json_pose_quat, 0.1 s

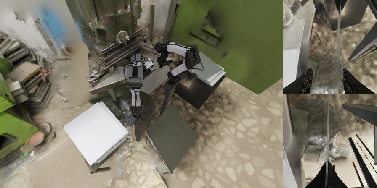R 155 -236 427, 5 4 -100, -96 28 -3, 1. L 203 -123 432, -8 -69 -72, -96 25 -13, 43. Camera -339 515 1358, 38 -38 -85, -71 -71 0
{"right": {"position": [0.155, -0.236, 0.427], "rotation": [0.029, -0.600, 0.799, 0.001], "gripper": 0.001}, "left": {"position": [0.203, -0.123, 0.432], "rotation": [0.253, 0.547, -0.750, 0.273], "gripper": 0.043}}

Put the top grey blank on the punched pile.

{"right": {"position": [0.138, -0.276, 0.464], "rotation": [-0.015, -0.551, 0.833, -0.050], "gripper": 0.000}, "left": {"position": [0.196, -0.087, 0.417], "rotation": [0.227, 0.572, -0.762, 0.200], "gripper": 0.044}}
